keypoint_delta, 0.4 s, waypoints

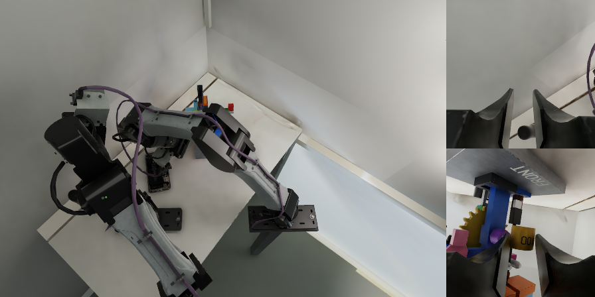R -89 740 462, 48 77 42, -78 15 61, 31. L -332 530 315, -54 30 78, 79 51 35, 23. Camera 837, 1 88 47, 100 -1 0

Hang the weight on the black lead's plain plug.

R516497503486503513510496494 L500500500504503502497498499
